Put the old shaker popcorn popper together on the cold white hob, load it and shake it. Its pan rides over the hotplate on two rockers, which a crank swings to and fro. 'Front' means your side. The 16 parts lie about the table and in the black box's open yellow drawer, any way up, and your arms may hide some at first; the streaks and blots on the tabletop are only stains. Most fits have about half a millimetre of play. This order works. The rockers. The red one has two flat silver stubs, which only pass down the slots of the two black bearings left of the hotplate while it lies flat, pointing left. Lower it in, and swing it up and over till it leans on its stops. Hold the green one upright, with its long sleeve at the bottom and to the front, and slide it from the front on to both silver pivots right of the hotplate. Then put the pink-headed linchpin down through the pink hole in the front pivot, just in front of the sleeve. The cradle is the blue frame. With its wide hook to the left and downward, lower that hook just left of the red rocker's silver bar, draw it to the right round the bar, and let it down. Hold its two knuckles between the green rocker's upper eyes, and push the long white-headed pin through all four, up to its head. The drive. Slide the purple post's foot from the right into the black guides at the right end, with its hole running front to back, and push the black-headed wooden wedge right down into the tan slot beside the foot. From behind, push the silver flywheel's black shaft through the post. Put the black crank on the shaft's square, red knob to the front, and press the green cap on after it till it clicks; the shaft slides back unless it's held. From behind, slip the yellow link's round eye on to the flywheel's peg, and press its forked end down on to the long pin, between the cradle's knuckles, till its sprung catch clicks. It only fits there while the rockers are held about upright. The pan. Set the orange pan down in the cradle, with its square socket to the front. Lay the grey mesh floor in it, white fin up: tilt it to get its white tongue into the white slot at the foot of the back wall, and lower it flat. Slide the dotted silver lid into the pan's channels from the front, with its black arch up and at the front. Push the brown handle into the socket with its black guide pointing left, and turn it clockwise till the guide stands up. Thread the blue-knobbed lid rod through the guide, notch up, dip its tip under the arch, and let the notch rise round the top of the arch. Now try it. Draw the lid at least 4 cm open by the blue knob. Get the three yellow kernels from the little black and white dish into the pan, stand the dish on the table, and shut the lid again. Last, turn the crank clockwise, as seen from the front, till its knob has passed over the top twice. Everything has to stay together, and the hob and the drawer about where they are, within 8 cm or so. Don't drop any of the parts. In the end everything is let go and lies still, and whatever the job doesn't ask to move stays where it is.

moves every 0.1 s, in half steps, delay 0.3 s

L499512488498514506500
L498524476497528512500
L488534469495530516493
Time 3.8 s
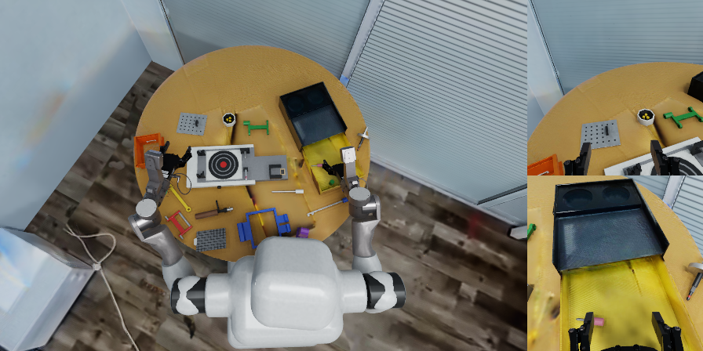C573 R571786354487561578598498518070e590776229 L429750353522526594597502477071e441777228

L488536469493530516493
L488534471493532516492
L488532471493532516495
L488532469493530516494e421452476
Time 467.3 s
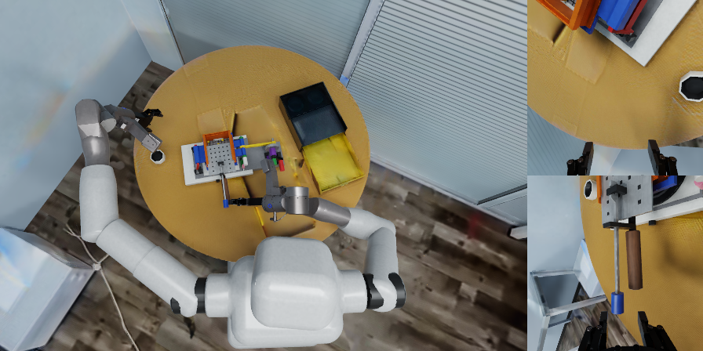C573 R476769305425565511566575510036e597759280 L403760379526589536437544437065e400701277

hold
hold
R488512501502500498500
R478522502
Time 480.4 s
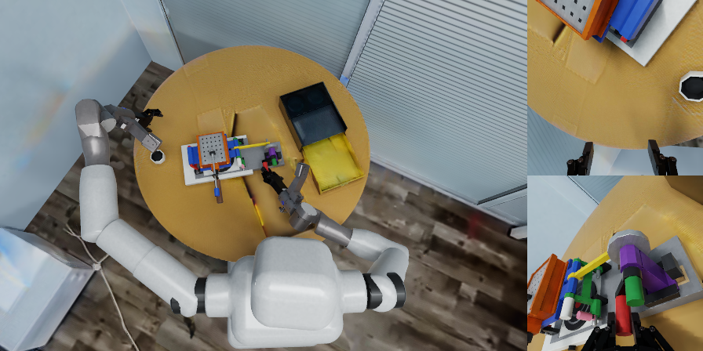C573 R503792346450536578571569513019e608765261 L403760379526589536437544437065e400701277

R506458502
R514460503
R520462505
R526468508
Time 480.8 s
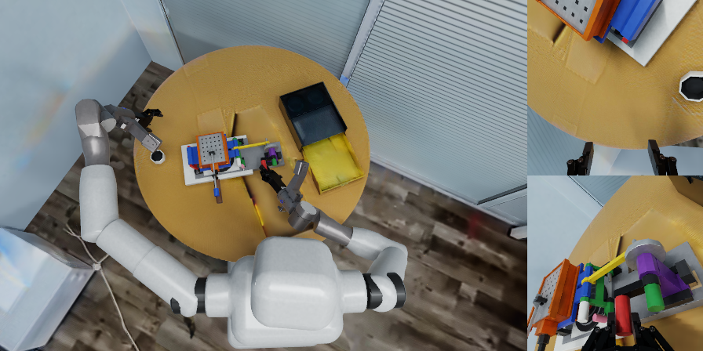C573 R501784346449536578570570513019e608764262 L403760379526589536437544437065e400701277

R531472508
R535480509
R539486511e527488482
R541494511e527490480
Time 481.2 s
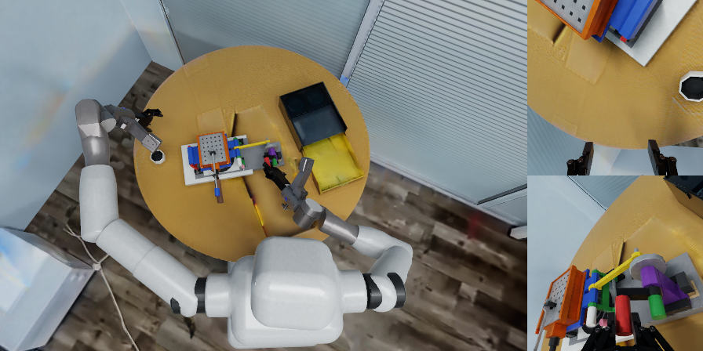C573 R504778346449536578570570513019e610762262 L403760379526589536437544437065e400701277

R541500509
R540510507
R538516507
R534524506
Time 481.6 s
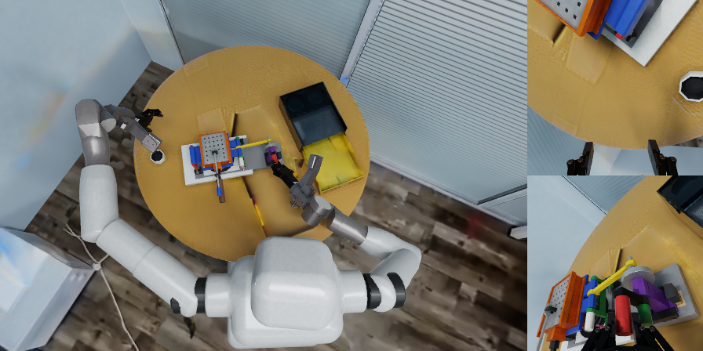C573 R512775348449536578570570514019e616760259 L403760379526589536437544437065e400701277

R532530506
R526536506
R520538503
R512540501
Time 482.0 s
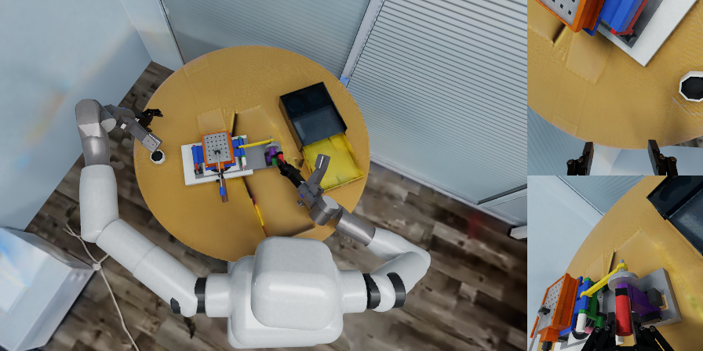C573 R518778349449535578570570514019e621757257 L403760379526589536437544437065e400701277

R506542498
R498540498
R490538497
R482536495e479522488
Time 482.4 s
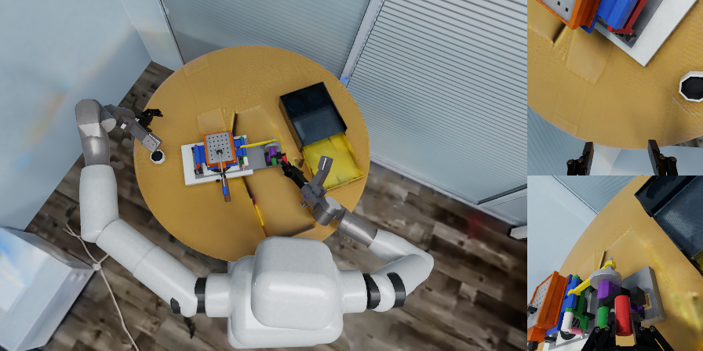C573 R522785350449535578570570514019e622757255 L403760379526589536437544437065e400701277

R478534494e477524490
R472528492
R469524492
R465518491
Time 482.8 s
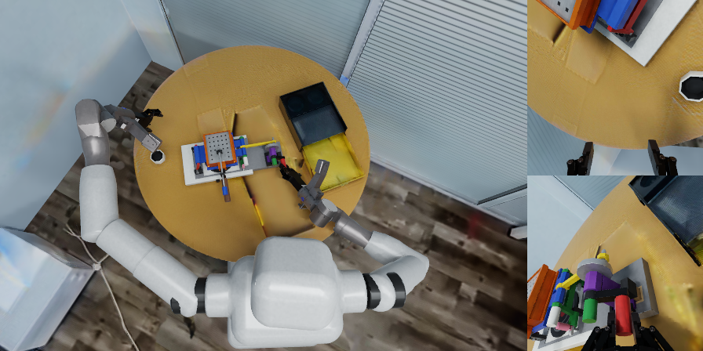C573 R520792350449536579570570514019e619759254 L403760379526589536437544437065e400701277

R463512491
R463504491
R463500491
R465492491
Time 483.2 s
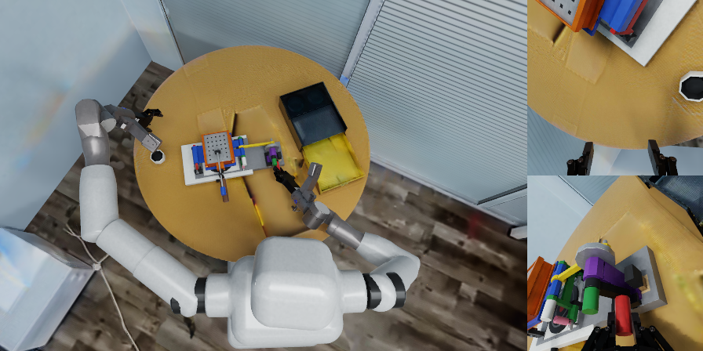C573 R514796348449536578570570514019e614763254 L403760379526589536437544437065e400701277

R465486491
R469480492
R469474492
R474468494e482510499
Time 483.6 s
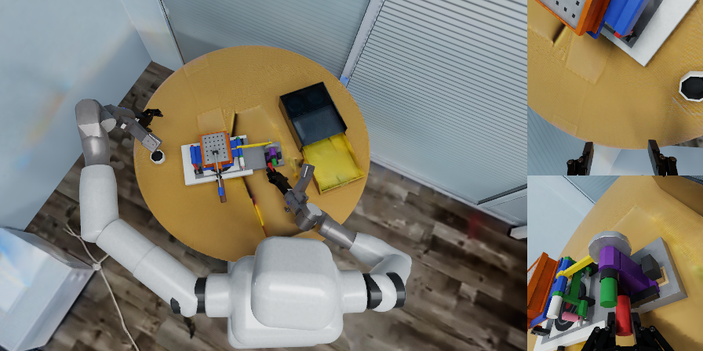C573 R507795347450536579570570513019e609766255 L403760379526589536437544437065e400701277

R478462494e484508499
R488460497
R494460498
R500458500
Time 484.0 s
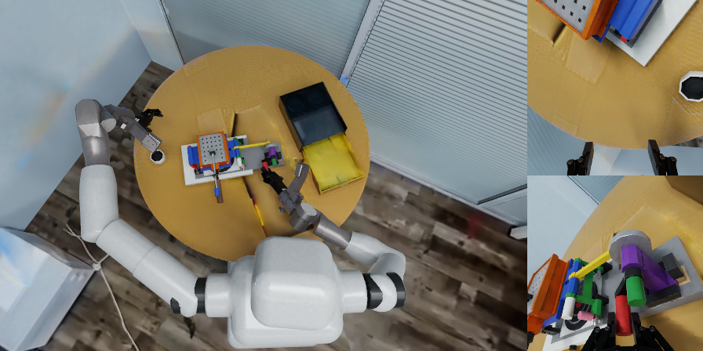C573 R502791346450536578571570513019e606767256 L403760379526589536437544437065e400701277

R506458502
R516462505
R522464506
R528468508
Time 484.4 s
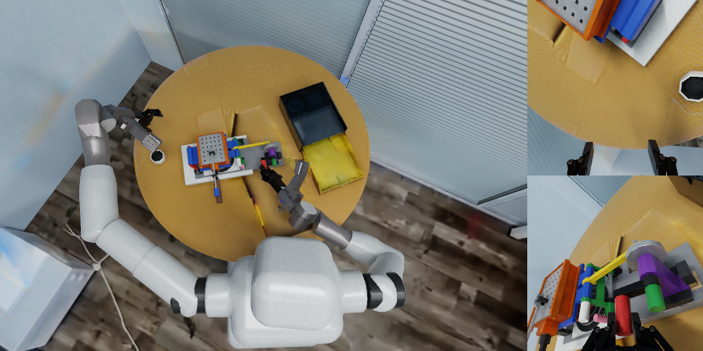C573 R501783346449536578570570513019e605767257 L403760379526589536437544437065e400701277

R531474508
R537480509
R539486511
R539496511e525490480
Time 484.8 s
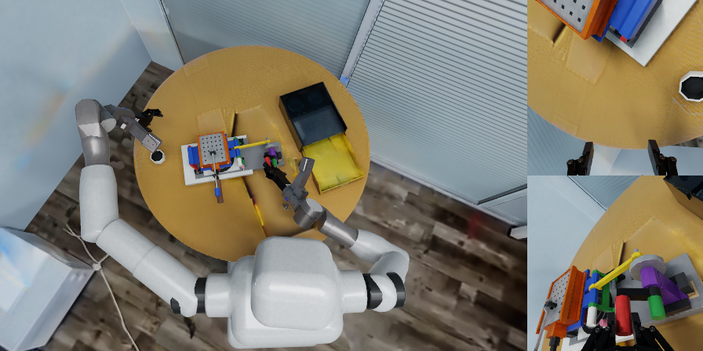C573 R505778346449536578570570513019e608766258 L403760379526589536437544437065e400701277

R541502509e524490478
R540512507
R538518507
R534524506
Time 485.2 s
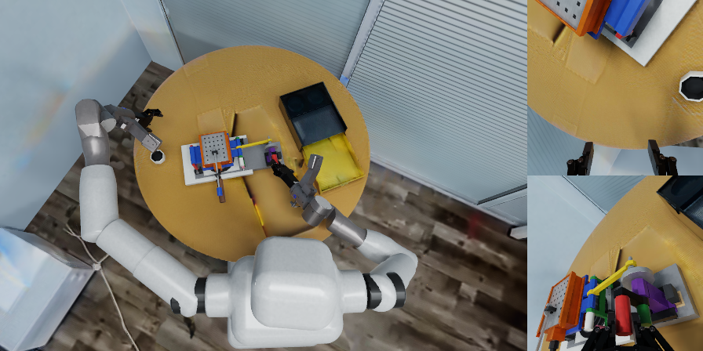C573 R512775348449536578570570514019e614763256 L403760379526589536437544437065e400701277

R532532506
R524536504
R518538503
R510540501
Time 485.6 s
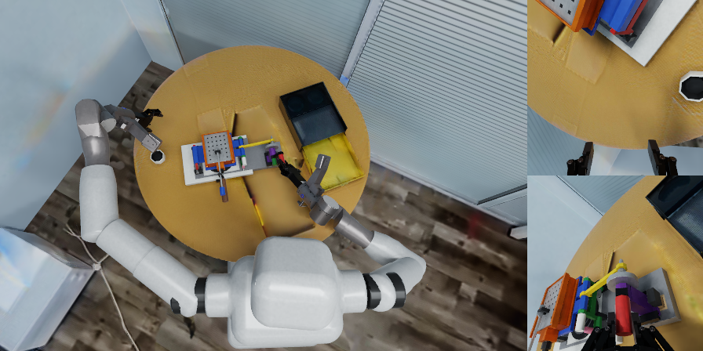C573 R519779349449535578570570514019e618760252 L403760379526589536437544437065e400701277

R504542498
R496542498
R490538497
R482534495
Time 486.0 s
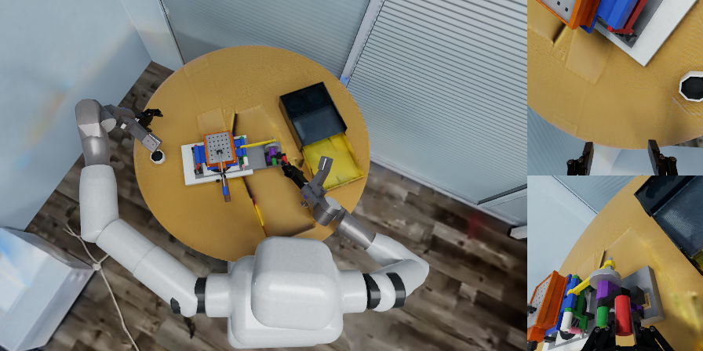C573 R522786350449535578570570514019e619760251 L403760379526589536437544437065e400701277

R476532494e475522490
R484520495e481516491
R482514495
R482512497
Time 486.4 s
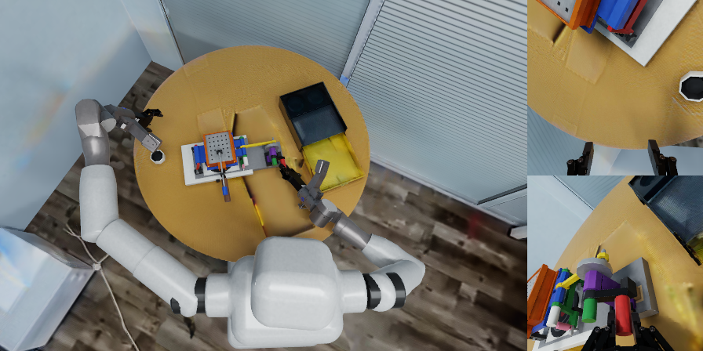C573 R520793350449536579570570514019e617762250 L403760379526589536437544437065e400701277

R478514494
R488508497
R488504497
R488504497
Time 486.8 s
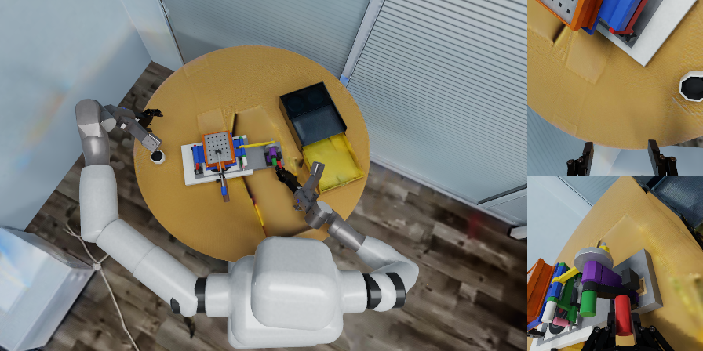C573 R516795349449536578570570514019e614765249 L403760379526589536437544437065e400701277

R484504497
R488504497
R490502497
R490502497
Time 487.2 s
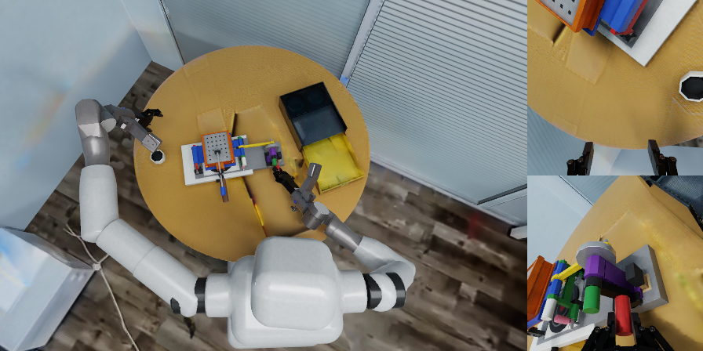C573 R513796348449536578570570514019e612766249 L403760379526589536437544437065e400701277

R492502497
R496502500
hold
hold
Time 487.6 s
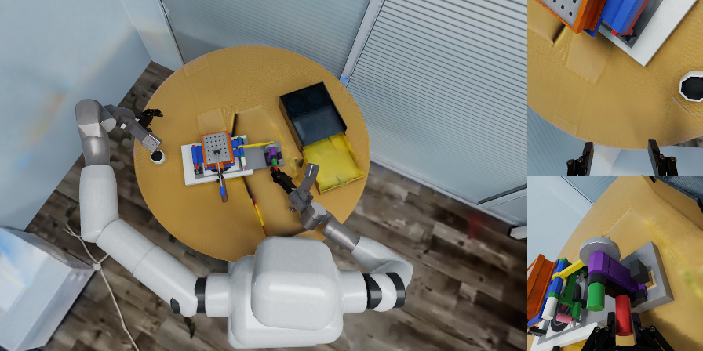C573 R512796348449536578570570514019e610767250 L403760379526589536437544437065e400701277

hold
R500502500500500500514
R500502500500500500509
R500500500500500500506
hold
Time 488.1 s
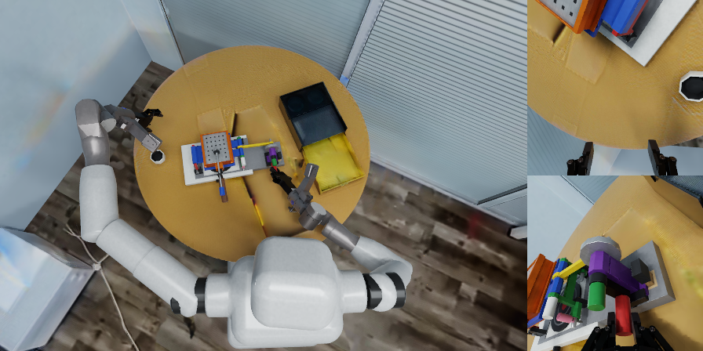C573 R511797348449536578570570514020e610767250 L403760379526589536437544437065e400701277

hold
hold
hold
hold
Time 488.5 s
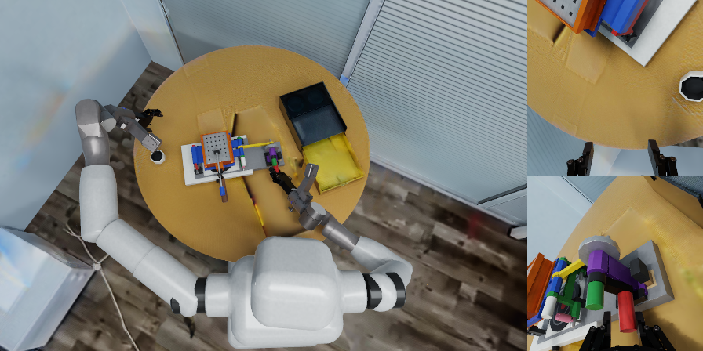C573 R511797348449536578570570513028e610767249 L403760379526589536437544437065e400701277

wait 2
R505494490
R511490481
R520490475
R522490475
R524488472
R526486466
R527486464
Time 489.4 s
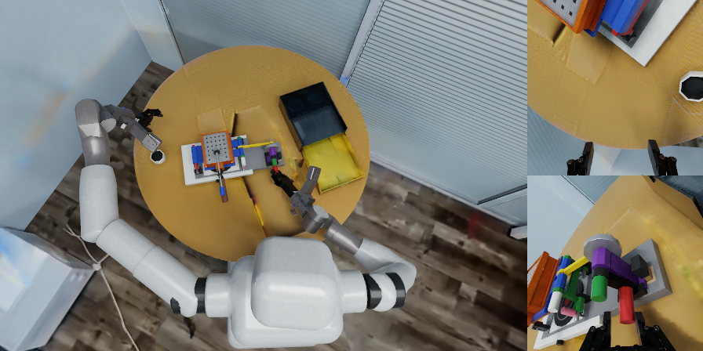C573 R513795344449536578570570514028e613765247 L403760379526589536437544437065e400701277

R524488466
R522490471
R513496483
R511496487
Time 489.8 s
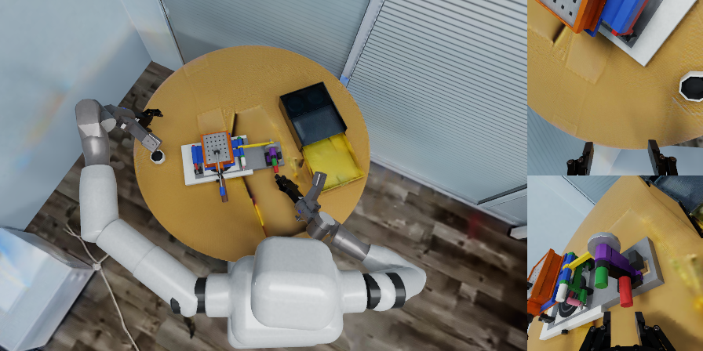C573 R518792338449536578570570514028e619762243 L403760379526589536437544437065e400701277

R513496487
R513496487
R511496487
R511494489
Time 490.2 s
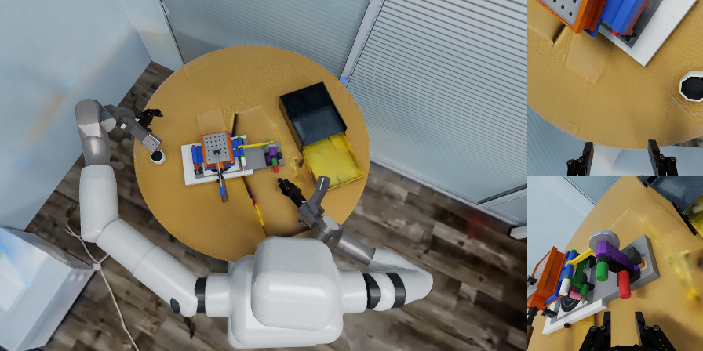C573 R520790334449536578570570514028e622760241 L403760379526589536437544437065e400701277

R511496489
R511496489e507494484
R507498492
R504500496
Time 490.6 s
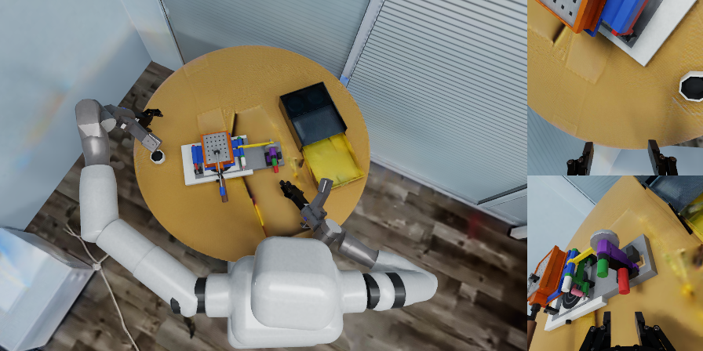C573 R522789331449536578570570514028e624758239 L403760379526589536437544437065e400701277

hold
hold
hold
hold
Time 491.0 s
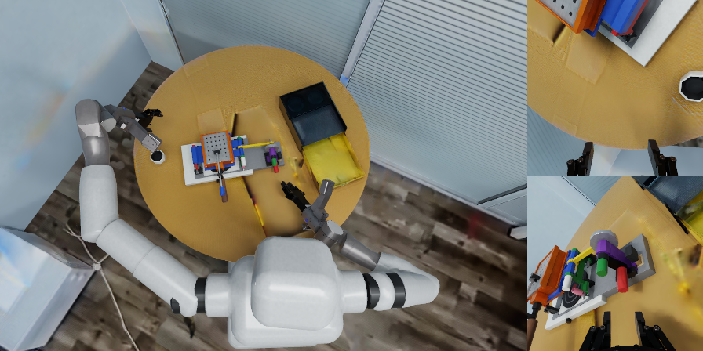C573 R523789330449536578570570513028e625757238 L403760379526589536437544437065e400701277

hold
hold
hold
hold
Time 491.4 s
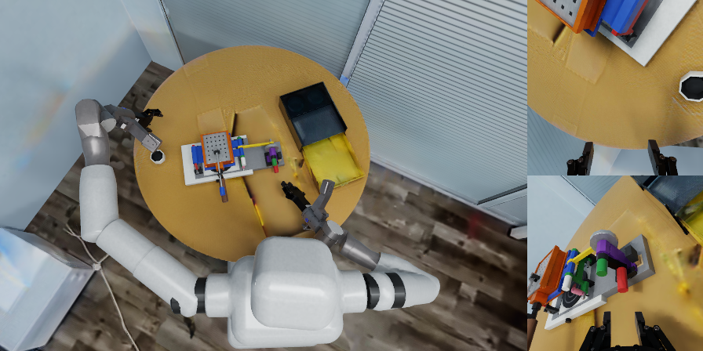C573 R523789330449536578570570513028e625757238 L403760379526589536437544437065e400701277

hold
hold
hold
hold
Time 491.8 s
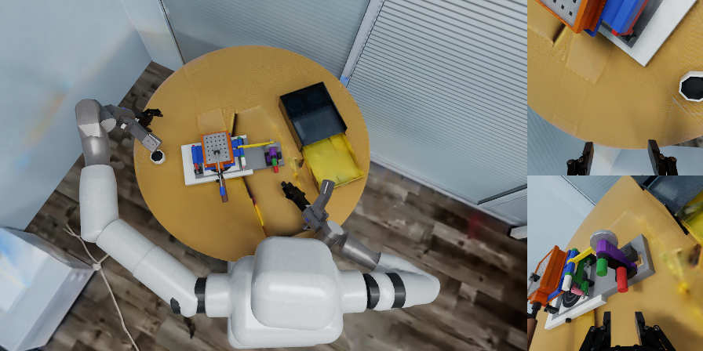C573 R523789330449536578570570514028e625757238 L403760379526589536437544437065e400701277

hold
hold
hold
hold
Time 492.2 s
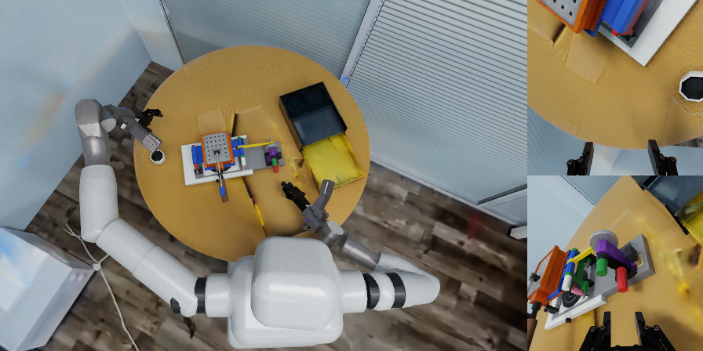C573 R523789330449536578570570514028e625757238 L403760379526589536437544437065e400701277

done
